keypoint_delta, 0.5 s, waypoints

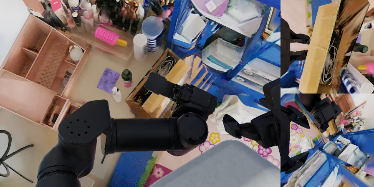R 257 903 172, -24 84 49, 91 2 41, 92. L 118 1102 232, -8 97 22, 42 -17 89, 19. Camera 1138, 0 97 22, 100 0 0

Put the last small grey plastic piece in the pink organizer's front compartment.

L496523506501499503497500495
